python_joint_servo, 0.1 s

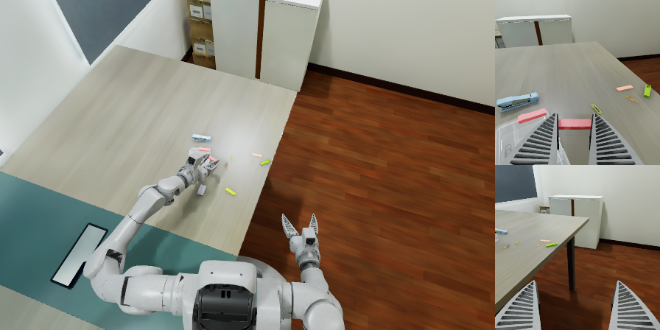R joints -125 -20 17 -168 27 -26 -14, 358 -240 103, 91 6 -40, 7 -100 0, 111. L joints 41 49 13 -124 -59 50 11, 633 138 75, 78 -39 -49, -46 -89 -3, 48. Camera -126 -36 1244, 53 1 -85, 5 -100 2
right.servo_j([-2.176, -0.351, 0.290, -2.929, 0.472, -0.454, -0.239])
right.gripper.move(0.111)
left.servo_j([0.711, 0.861, 0.232, -2.164, -1.028, 0.871, 0.200])
left.gripper.move(0.048)

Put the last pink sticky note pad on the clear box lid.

right.gripper.move(0.112)
left.servo_j([0.690, 0.667, 0.199, -2.148, -1.071, 0.977, 0.489])
left.gripper.move(0.044)
